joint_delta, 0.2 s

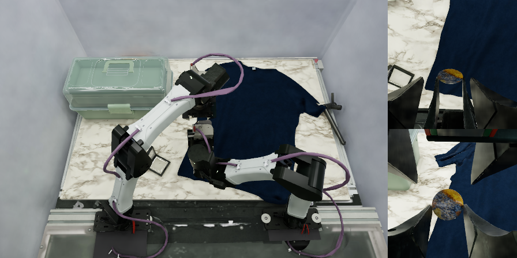R joints 68 102 50 42 67 8, 292 21 153, 100 2 -9, 3 -100 1, 42. L joints -46 118 124 -78 -17 -44, 325 24 192, 42 1 -91, 2 -100 -1, 60. Camera -155 38 961, 49 0 -87, -1 -100 -1

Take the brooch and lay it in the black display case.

R501496507492509498494 L498506508495494496499
